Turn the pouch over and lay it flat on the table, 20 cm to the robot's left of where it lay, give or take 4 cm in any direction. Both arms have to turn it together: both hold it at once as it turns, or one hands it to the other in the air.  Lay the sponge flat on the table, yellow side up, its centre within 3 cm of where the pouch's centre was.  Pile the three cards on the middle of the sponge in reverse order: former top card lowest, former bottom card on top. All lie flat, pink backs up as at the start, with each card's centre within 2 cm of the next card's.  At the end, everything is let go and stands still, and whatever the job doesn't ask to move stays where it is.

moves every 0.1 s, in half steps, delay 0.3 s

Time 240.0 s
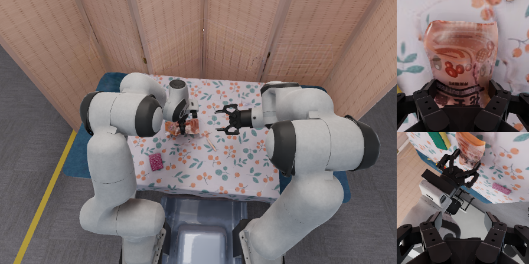C560 R522723394407534513508553416065e567612306 L481770415502600496511496401074e451628338

L449452491457518484490
L451456491455520484490
R490500503 L454460493455520482490
R478502503 L456466496455520482490
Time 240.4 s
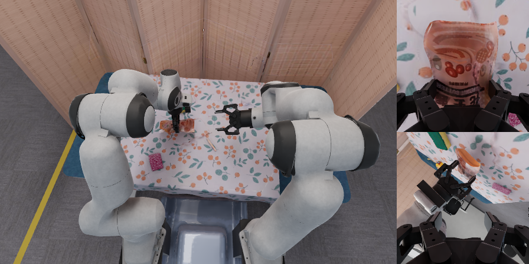C560 R522723394407534513508553416065e567612306 L474761411506597478503478402074e447625335

R448506505 L458472500455518482490
R424510508 L458478502455518482490
R430512508 L470492510467512488490
R422516508 L475498513469510490490
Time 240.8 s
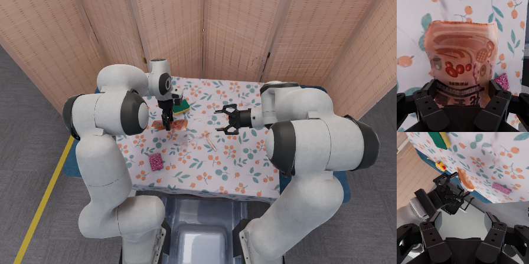C560 R520723394407534513508553416065e566612306 L466752406509589456491457410074e442627337

R421516512 L475498511471510492490
R411514517 L468492508470512492490
R433512514 L473500514478508493490
R429514514 L467500514478510495490
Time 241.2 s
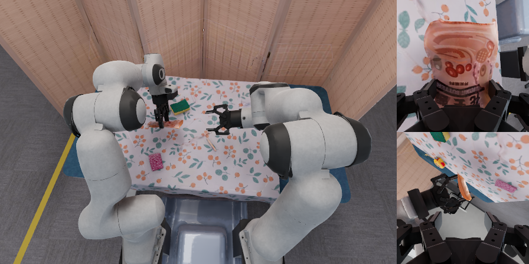C560 R509723394407534513508553415065e563612307 L460747404511579440481442420074e439631342

R425514516 L462498510476510495490
R421514518 L460496508474512495490
R431514516 L463502512478510497490
R439514513 L465506514480510499490
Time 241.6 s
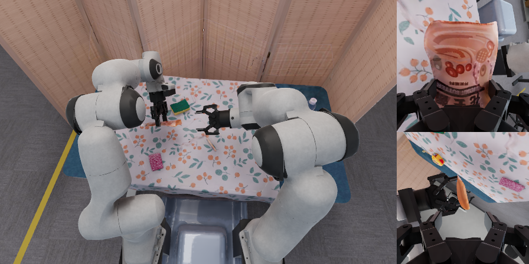C560 R498725395407534512508553416065e558613308 L458743402513570430474434429074e438636346

R449514515 L467508514484508501490
R457510514 L469510514484508501490
R461510514 L469512514486508503490
R467508514 L471512514488508503490
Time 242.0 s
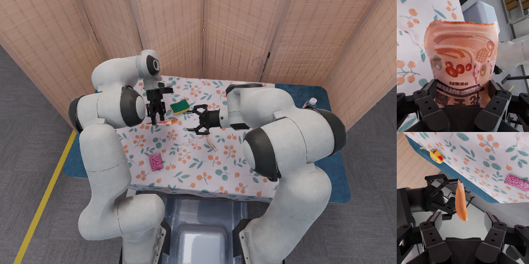C560 R488726396407534512508553416065e554615310 L454739401512562422468428438074e436640349

R471508512 L473514514490506505490
R475506511 L475516513492506504490
R477506511 L475516513492506504490
R477506511 L475514511492506504490
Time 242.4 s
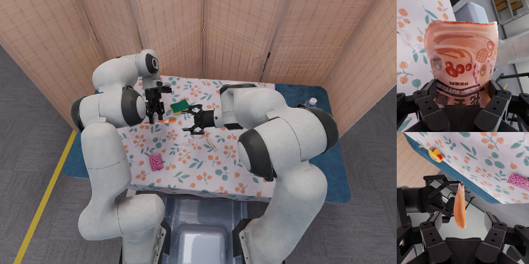C560 R482727397407534512508553416065e551616311 L452738401511557418465425443074e436643352

R476506509 L477516511494504504490
R482504509 L479518513494504506490
R488504509 L481520513496504506490
R492504508 L481520513498504506490
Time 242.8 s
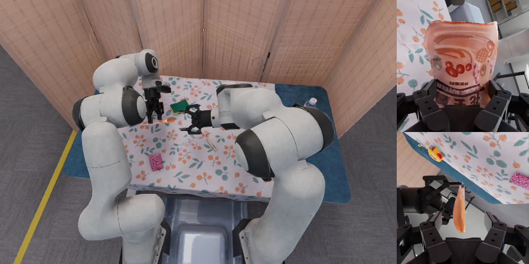C560 R479727397407534512508553416065e550616311 L451737400511554416463424446074e435645353

R494502508 L483520513498504506490
R494502508 L483520513498502506490
R494502508 L483520513498502508490
R494502508 L483520513498502508490
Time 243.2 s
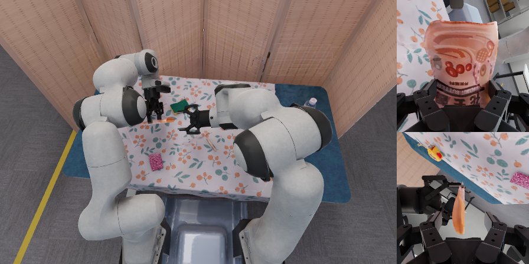C560 R478727397407534512508553416065e549617312 L451737400511553416463424447074e435646353

R494502508 L483520513498502508490
R496502506 L483520513498502508490
R498502504 L483520511498502508490
L487520511498502506490
R504500502 L492514508
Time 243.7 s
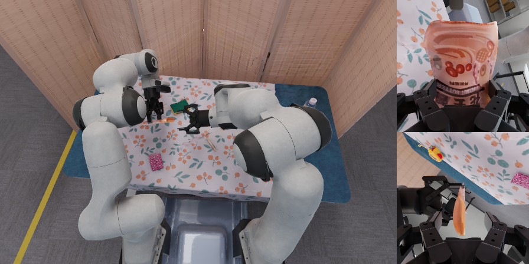C560 R478728398407534513508553416065e549617312 L451737400511553416463424447074e435646353

R504500502 L496510506
R504500502 L498506504
R504500502 L498504504
R504500502 L498504504
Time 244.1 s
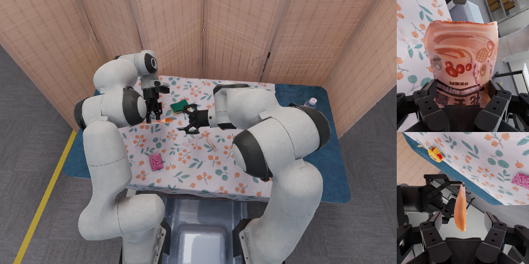C560 R477728398407535513508553416065e548617312 L449739401510553416463423448074e435648354

R504500502 L498504504
L498504504
L498504504
L498504504
L500504502
L500504502
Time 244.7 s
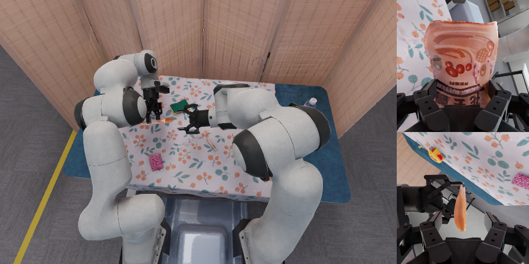C560 R478728398407535513508553415065e548617312 L449739401510553416463423448074e435648354

hold
hold
hold
hold
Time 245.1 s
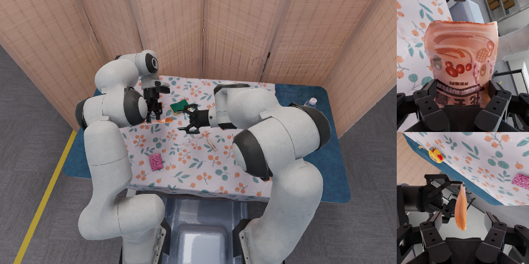C560 R478728398407535513507553415065e548617312 L449739402508553415464423448074e435649355

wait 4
R490500503
R478504505
R458510510
R445518515
R445522515500500498500
R449526515
R457526514
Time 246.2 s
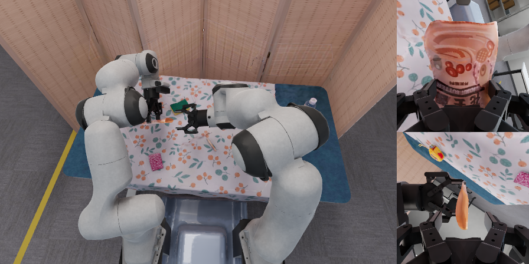C560 R475728399407534513507553415065e547617313 L449739402508553415464422448074e436649355

R465522514500502494500
R469520512500502494500
R472516510
R476514509
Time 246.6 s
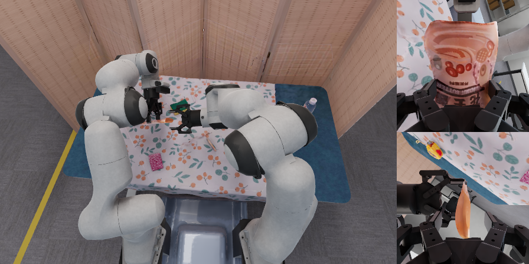C560 R468730400406533513507553415065e543620315 L449739402508553415464422448074e436649355

R478514507
R478514507
R480512507
R484510505
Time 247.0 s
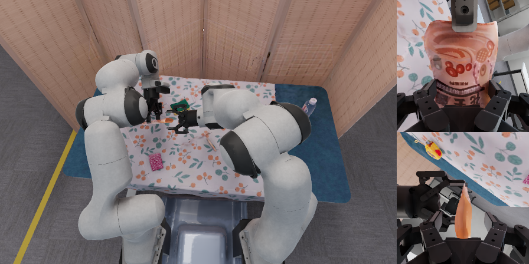C560 R464731401407533513507553415065e541621316 L449739402508553415464422448074e436649355

R488508505
R492508504
R494506504
R494506504
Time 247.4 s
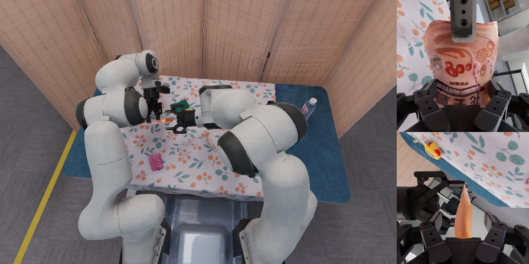C560 R463732401407533513507553415065e540622317 L449739402508553415464422448074e436649355

R494506502
R494506502
R494506502
R494506502
R494506502
R494504502
R496504502
hold
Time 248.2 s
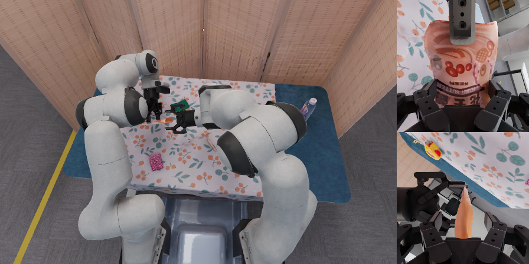C560 R462733401407534513507553415065e539622317 L449739402508553415464422448074e436649355

R502500504
R504500504
R504500502
R504500502
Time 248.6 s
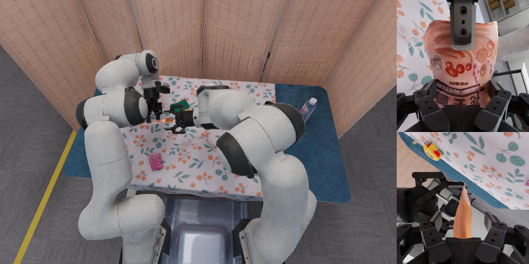C560 R461733401407535513508553415065e539623317 L449739402508553415464422448074e436649355

R504500502
R504500502
R504500502
R504500502
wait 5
R500498498500500500460
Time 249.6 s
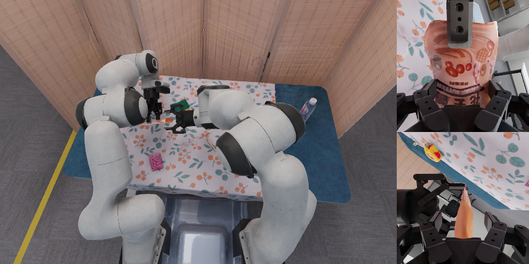C560 R462733402407535514507552415065e539623317 L449739402508553415464422448074e436649355

R500498498500500500460
R500498500500500500460
R500500500500500500460
R500498500500500500460
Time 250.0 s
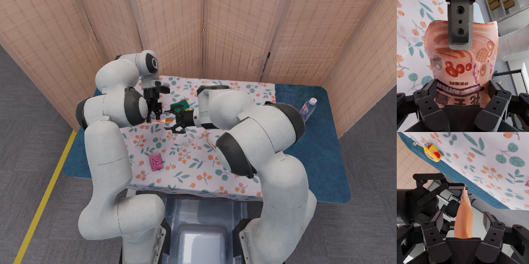C560 R462733402407535514507552415057e539623316 L449739402508553415464422448074e436649355

R500500500500500500467
R500500500500500500477
R500498500500500500485
R502498500500500500486
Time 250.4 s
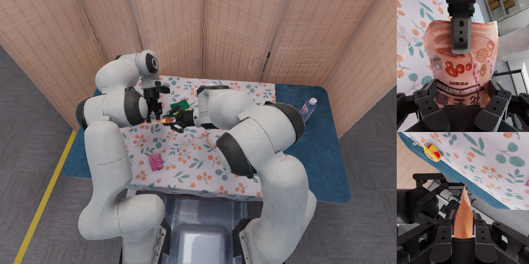C560 R462733402407535514507552415023e539623316 L449739402508553415464422448074e436649355

R502498500500500500487
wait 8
L502500500500500500514
L502500498500500500512
L502500498500500500512
hold
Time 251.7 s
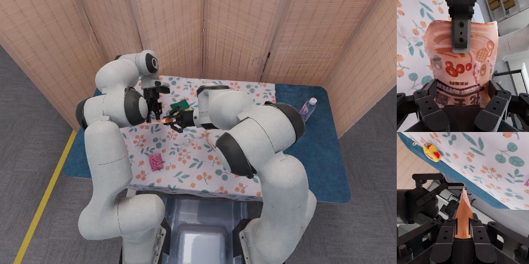C560 R462733401407535514507552415013e539623316 L449739402508553415464422448074e436649355

hold
hold
hold
hold
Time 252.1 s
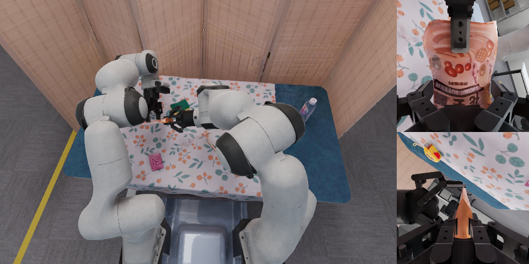C560 R462733402408536514507552415013e539623316 L449739402508553415464422448085e436649355

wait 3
L499492512
L497484526
L493468546504500502500
L486452567508498502500
R502504498482506503490 L473448564520496503500
R500506498464512506490 L461452550530494506500
R498504498432524510490 L449458529540494508500
R496502498411534515490 L439458513547492511500
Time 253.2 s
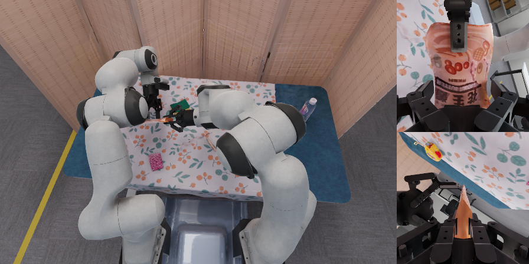C560 R462733402407535514507552415013e539622316 L448735406509555417465424446085e435649355

R496500498387542518490 L434456496551492511500
R496500500373548521490 L433454484551494513500
R496498500365552521490 L435454476551494513500
R496496502363552521490 L436456471551496511500
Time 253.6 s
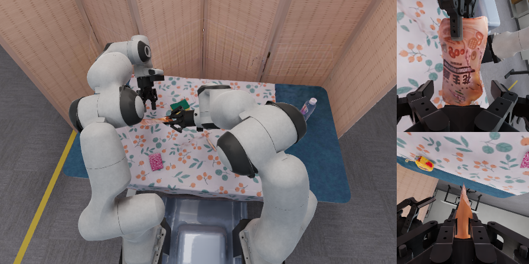C560 R462733401407535514493521402013e540622317 L443729413511569428469434432085e434642350

R496494502379546519490 L436458471551496511500
R494492502395540518490 L438460471551498509500
R487502511425528512490 L449468475542498508500
R479514519446520509490 L461474476534498506500
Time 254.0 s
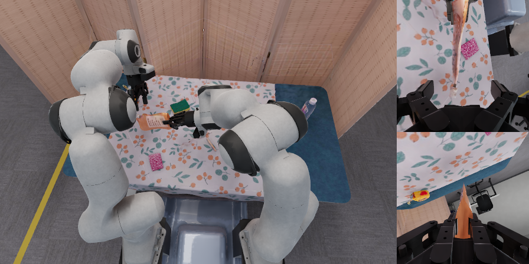C560 R462734401407535514470455416013e541622318 L435723413509585448477451416085e434627335

R468536536456516506490 L477484481522500503500
R455560551458514506490 L489494487514502499500
R455564551466512506490 L496500494510502497500
R449576559466512506490 L496502500508502498500
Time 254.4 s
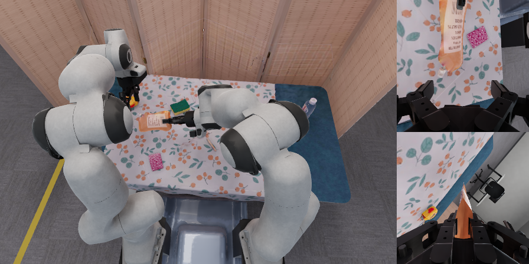C560 R462733402407535514463425445013e541623319 L427718411505593465481466408085e436617322

R445578563464514508490 L494500502506502498500
R449566559468514508490 L494498504506502498500
R451564559470514510490 L494496504506502498500
R455560555474512509490 L494496504506502498500
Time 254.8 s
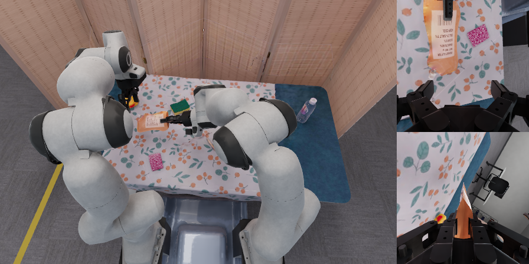C560 R458741406408536513462416462013e537628324 L427718409505594467481468407085e437615318

R459556550476512509490 L494496504506502498500
R464544542482510509490 L494496504506502498500
R472540534488508507490 L494496502506502498500
R475536525492506506490 L496496500
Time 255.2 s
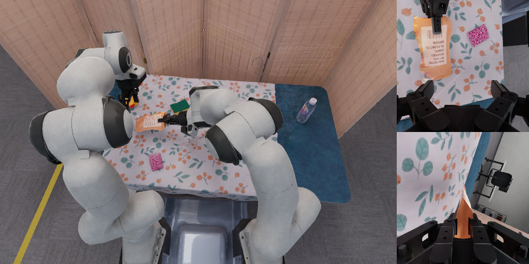C560 R453749412408536513462411476013e533636331 L427718409505594467481469407085e437615318

R479534521496504506490
R481532519496504506490
R483530517498504506490
R485528517498502506490
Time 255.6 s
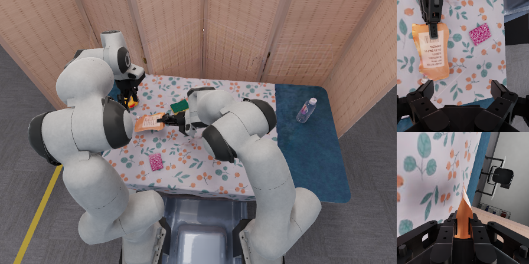C560 R451754414408536513462409483013e531641334 L426718410505595469481471406085e437615317

R485526515498502506490
R485524515500502506490
R483518513500502508490
R483514513500502508490
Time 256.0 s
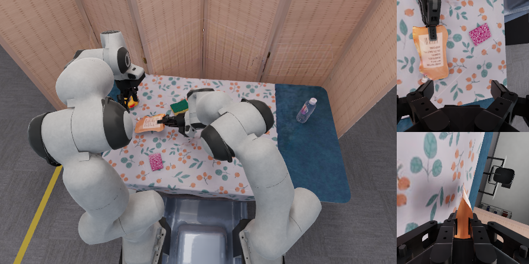C560 R451758415408537513461409484013e530643335 L427718410505595470480471406085e437615317

R485508513500502508490
R485506513500502508490
R485504513500502508490
R485506511500502508490
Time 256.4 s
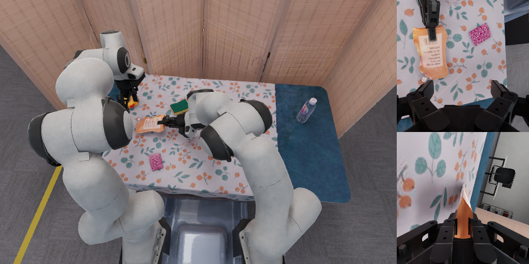C560 R451760415408537513461409485013e529645336 L426718410505595470480471406085e437615317

R485506511500502508490
R485506511500502508490
R485506511500502506537
R487506511500502506537
R488506509502502506536
R490506507502500506527
R492506506502500504518
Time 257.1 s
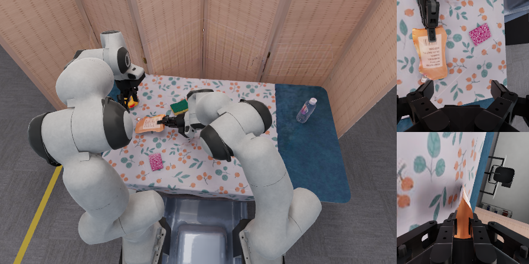C560 R450760416408536513462409485019e529645337 L427718410505595470480471406085e437615317

R492508506502500504509
R492508506
R492508504
R492508504
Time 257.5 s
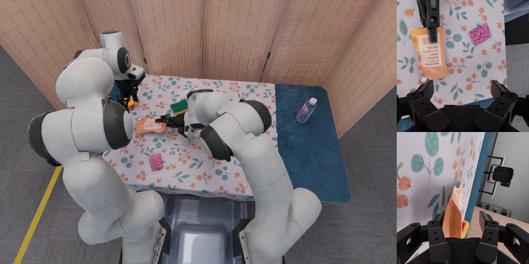C560 R450759416408536513463408485050e529646337 L427718410505595470480471406085e437615317

R492508504
R492508504
R492508504
R494506504
R502510502502500498500
R510510501500500492500
R528516498499500480500
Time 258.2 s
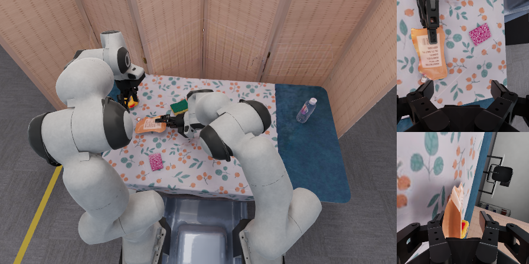C560 R449760416407535514463408485050e529646337 L427718410505595470480471406085e437615317

R546522496496502468500
R556510491496500460500
R557490487494500458500
R555450485494500470500 L508504508500496500500
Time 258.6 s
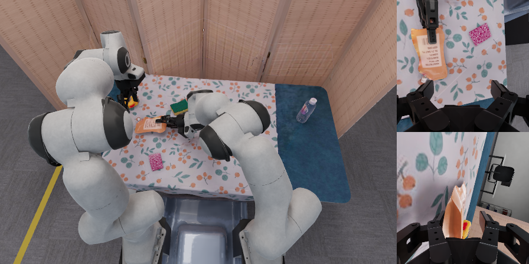C560 R450762417408537514461409485050e529647337 L427718410505595470480471406085e437615317

R553418481497500482500 L517510515502494500500
R549416477497500490500 L519512517502492502500
R567422474500500498500 L534524530504486504500
R583432471500498504500 L546538540506480506500
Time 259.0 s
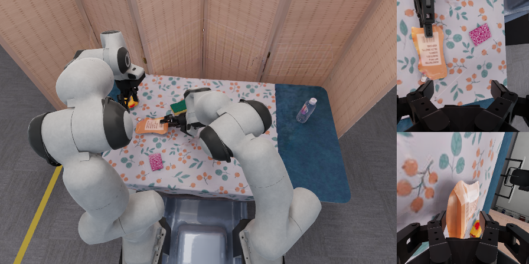C560 R456763418414550513448416486050e529644335 L427718410506595470480472406085e437615317

R596438469501496510500 L557548549506474506500
R607442470503494516500 L563556553506472506500
R613444470505494518500 L567560554506472506500
R612446468507494520500 L567558558506470506500
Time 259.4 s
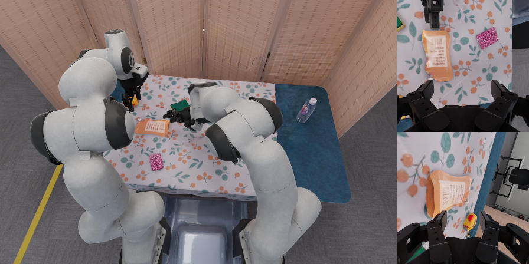C560 R463752418414549514449415485050e534636332 L431719414506596474485475404085e438615318

R586456467505494514500 L553546547504476504500
R580456466505492514500 L553544551506476504500
R578454464507492516500 L553544557506474504500
R586450465507490518500 L559548563508472504500
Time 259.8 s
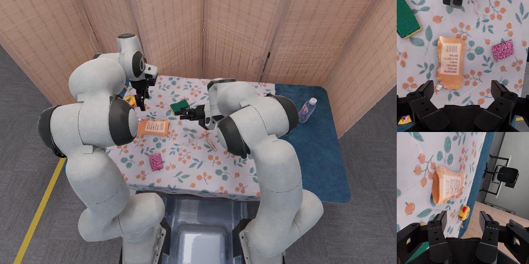C560 R477746419409539514459411482050e542632332 L441726420506598479498479402085e439617322

R574460468505494514500 L551540553506478504500
R580460470505494514500 L555544553506476504500
R582458467507494516500 L555546557506474506500
R588454467507492518500 L559550563506472506500
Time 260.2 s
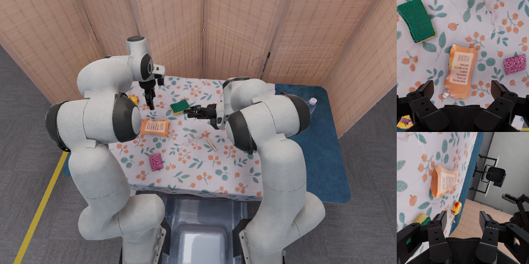C560 R488741418405530513468408478050e548630333 L448731427506599484509484402085e440620327

R572462468505492514500 L547544554504478506500
R576460470505494514500 L547546558506478508500
R576460470505492516500 L547548562506476508500
R582456469507492518500 L554552565509474510500
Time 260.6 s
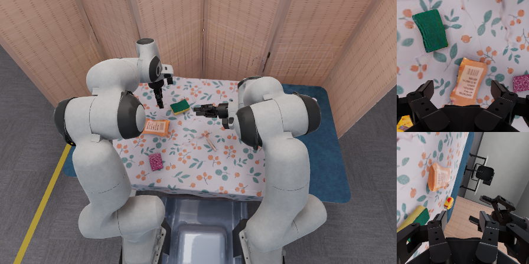C560 R500735417403520513477406475050e554630335 L457736433507599489520487403085e442622331

R568468470505492512500 L543546556506478508500
R573470474505494514500 L543550556506478508500
R569472474505492514500 L541552556506478508500
R567474474505492514500 L537552556506478508500
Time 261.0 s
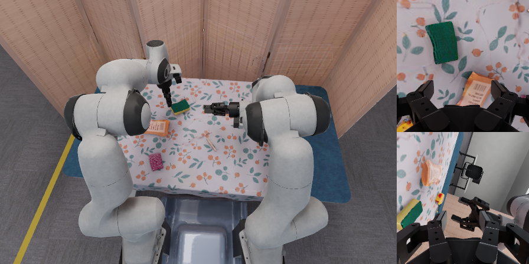C560 R511729417401510511487405471050e560630336 L465741439506600493530492405085e444626336

R559482479505492510500 L533548550506482508500
R547490481502492508500 L524548543504486506500
R533496484502492504500 L516546537502488506500
R521500483500492502500 L510544532502490506500
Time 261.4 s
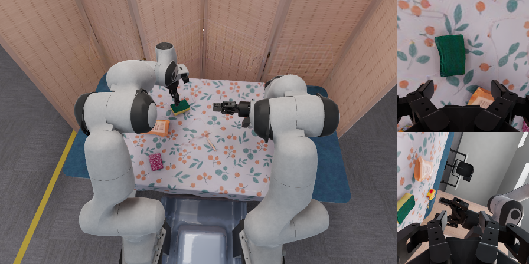C560 R521724415401501511495405468050e565630337 L471746444504600497539495408085e447631341

R515502483500492500500 L506540528502492506500
R513502483500492500500 L505536526502494504500
R513502483500492500500 L505532522502494504500
R511504485500492498500 L503530520502494504500
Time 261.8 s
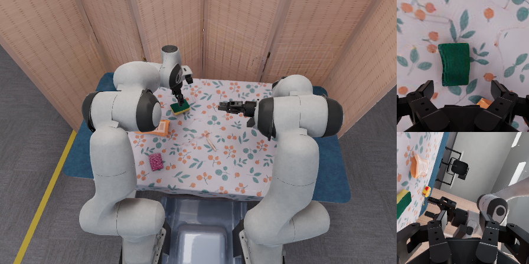C560 R527721415401497510500406467050e568631338 L474751447503600498543497410085e449634345

R509506485500494498500 L501530518502496504500
R505508486500494498500 L499532516
R503508484498494496500 L499528514
R503508484498494496500 L499522514
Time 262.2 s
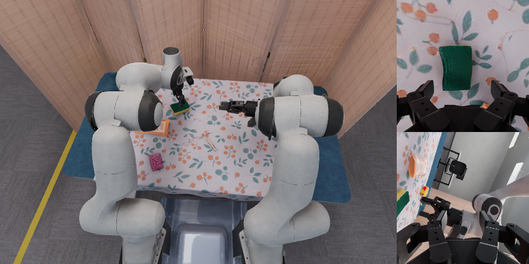C560 R528721415401495510501406466050e569631338 L475754448503600499544498410085e450636346

R503508484498494496500 L499518514
R503508484498494496500 L499514514
R503508484498494496500 L499512514
R503508484498494496500 L499514514
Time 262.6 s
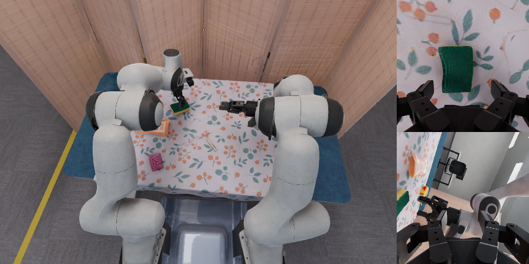C560 R528721415401495510501406466050e569632338 L475756449503600499544498410085e450637347

R503506488 L499514514
R502504492 L501514512
R500502496 L501512510
L501510510
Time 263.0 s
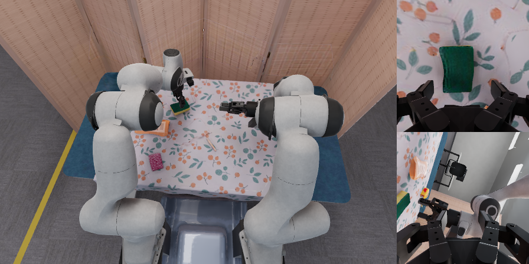C560 R528721414400496508501406466050e569632338 L475756449502600499545498411085e450637347

L500508508
L500506506
L500504504
hold
